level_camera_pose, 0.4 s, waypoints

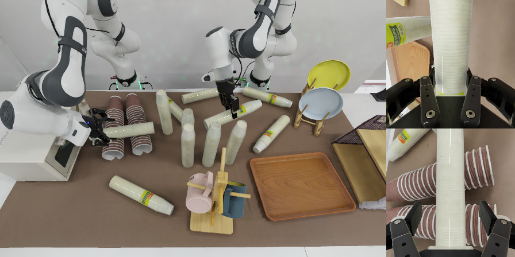R -309 641 459, 43 79 45, 17 41 -89, 76. L 186 642 551, 30 85 -43, -28 51 81, 49. Camera 797, 2 81 59, 100 -2 0
R423660365543579545517541411076 L547660388530585457472551581049

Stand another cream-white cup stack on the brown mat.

R423660365542579545517541411076 L536656381534561428545556569008
